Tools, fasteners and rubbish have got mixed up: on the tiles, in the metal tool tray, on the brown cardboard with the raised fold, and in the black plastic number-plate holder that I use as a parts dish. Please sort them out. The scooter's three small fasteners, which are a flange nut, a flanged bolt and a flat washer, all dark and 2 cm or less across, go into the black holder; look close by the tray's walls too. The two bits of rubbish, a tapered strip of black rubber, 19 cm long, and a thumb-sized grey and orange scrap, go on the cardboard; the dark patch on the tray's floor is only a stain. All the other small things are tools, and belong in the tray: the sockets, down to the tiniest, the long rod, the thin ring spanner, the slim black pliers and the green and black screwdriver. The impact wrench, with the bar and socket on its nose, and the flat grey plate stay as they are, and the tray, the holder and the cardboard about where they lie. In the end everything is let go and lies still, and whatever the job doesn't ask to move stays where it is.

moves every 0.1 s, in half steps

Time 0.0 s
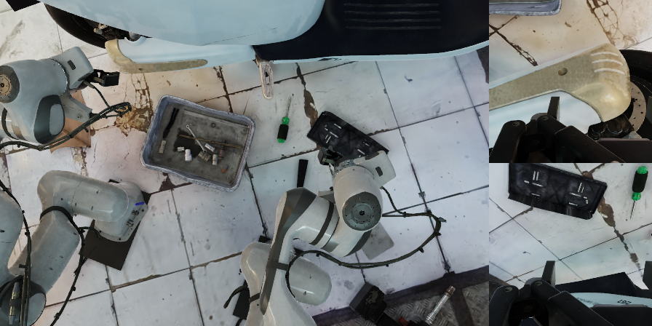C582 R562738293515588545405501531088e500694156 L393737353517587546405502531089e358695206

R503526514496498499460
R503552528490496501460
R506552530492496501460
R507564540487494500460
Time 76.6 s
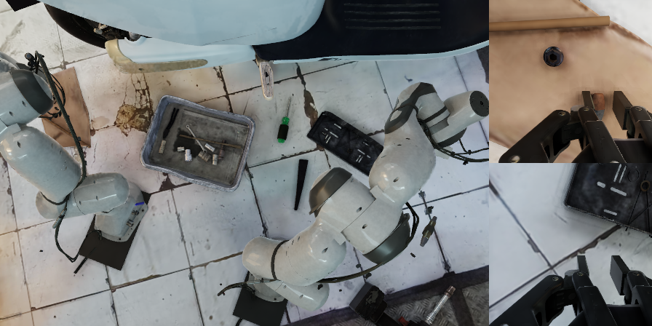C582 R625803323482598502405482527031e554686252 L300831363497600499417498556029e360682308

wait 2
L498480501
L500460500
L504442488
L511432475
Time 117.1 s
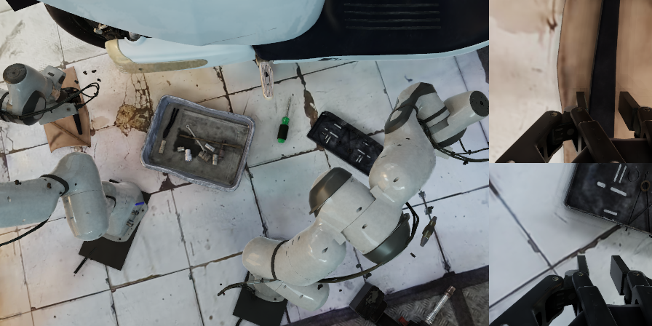C582 R625803323482598502405482527031e554686252 L322830355499600503405500468041e325687267

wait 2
L503486501
L502472499
L499456498
L497446492497498499500
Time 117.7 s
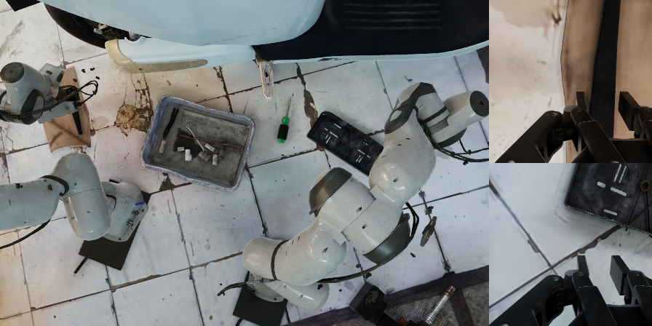C582 R625803323482598502405482527031e554686252 L322826356499600505406500467041e327685265

L485440482494492502500
L476436474495488504500
L456442462494478506500
L441450450496468508500
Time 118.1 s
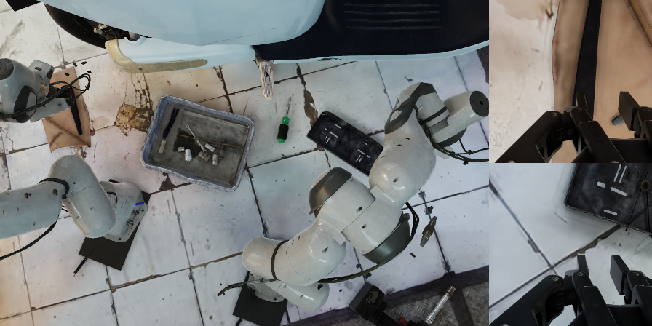C582 R625803323482598502405482527031e554686252 L318816354495600505409498460041e334681259

L447466455496470506500
L442476454498466507495
L438480455500462506495
L445482464500464506500
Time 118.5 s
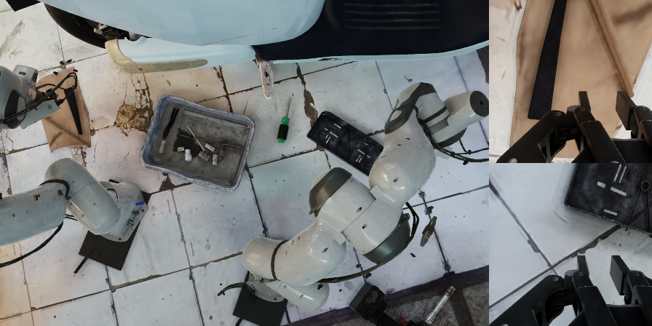C582 R625803323482598502405482527031e554686252 L307812347490599504416493445035e340678255

L437482464502462506500
L430484467504460507500
L432486473506464506500
L422486476506462506500
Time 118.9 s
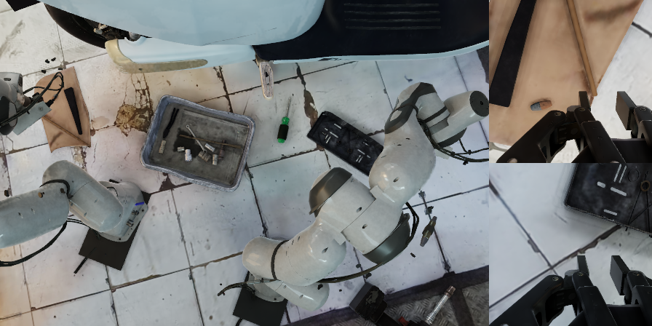C582 R625803323482598502405482527031e554686252 L297810341486599503428492431035e343676253

L415486478508460506500
L420490483508462506500
L415492485508460506500e503494527
L411496486508458506500e498498532
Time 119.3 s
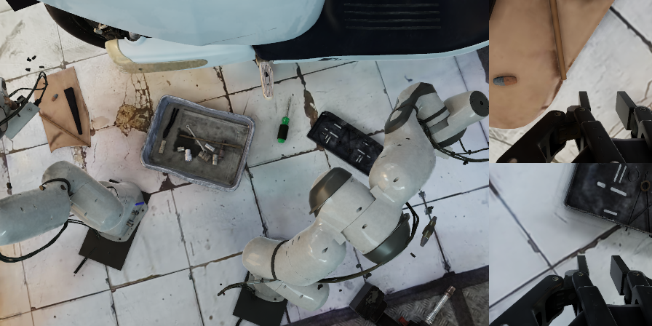C582 R625803323482598502405482527031e554686252 L286810337482598504442492419035e344676254

L422496493508462506500
L417496499508462506500
L422496505508462506500
L424498507510464503500
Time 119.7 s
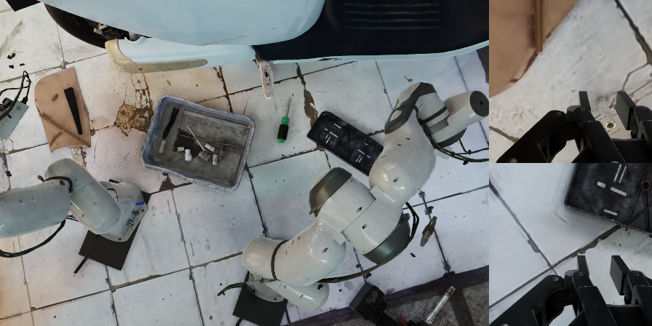C582 R625803323482598502405482527031e554686252 L274810334478598504458494409035e343676257

L443498511507474502500
L449498511507478502500
L456502515506480500500
L457504517508482499500
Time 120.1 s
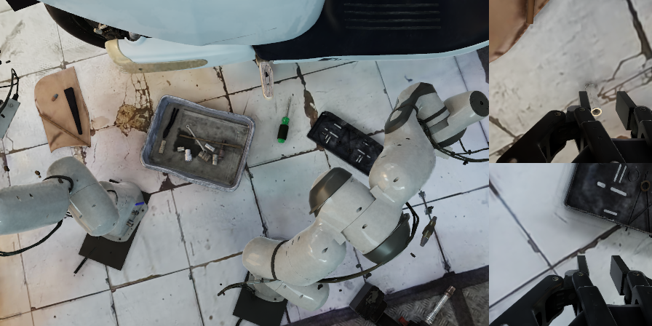C582 R625803323482598502405482527031e554686252 L268809333476597503468495405035e341677259

L462506517508484499500
L466506518508486497500
L470508518508488497500
L470508518508488497500
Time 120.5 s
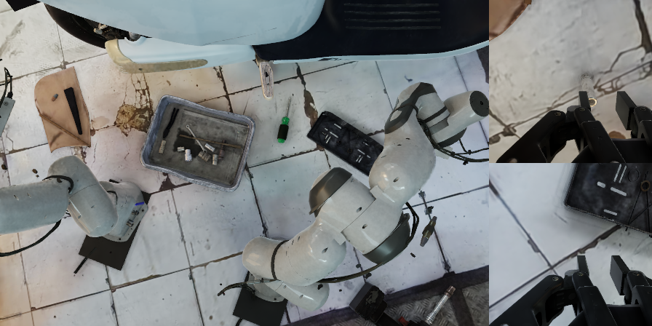C582 R625803323482598502405482527031e554686252 L264809333475597503475497403035e339677259

L472510518508490497500
L474510517505490496500
L479510518505494496500
L483508518505496496500
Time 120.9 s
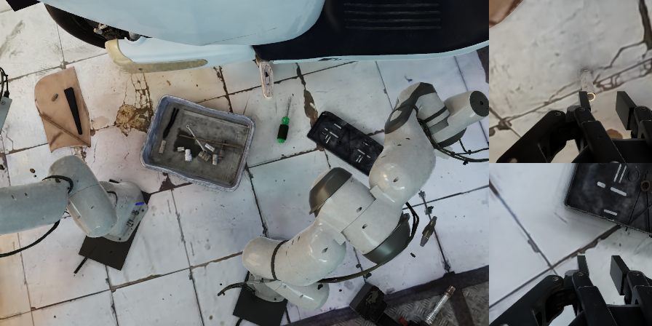C582 R625803323482598502405482527031e554686252 L262809333474597504478498402035e338678259

L487508517
L489508517
L491508516
L491508516
